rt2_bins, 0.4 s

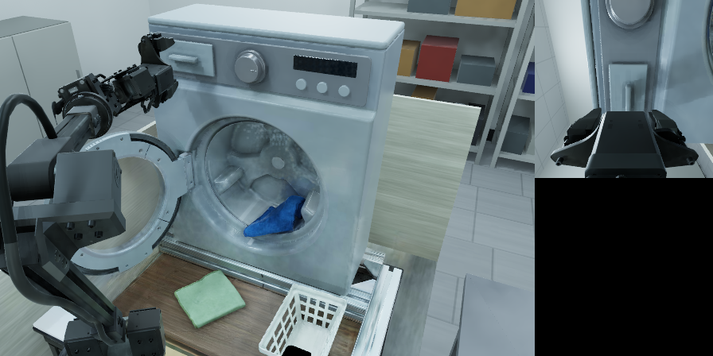R 293 125 431, 99 15 1, 1 0 -100, 54. Camera -198 -285 613, 76 38 -53, 45 -89 0

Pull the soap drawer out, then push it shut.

0 128 128 128 128 128 128 0
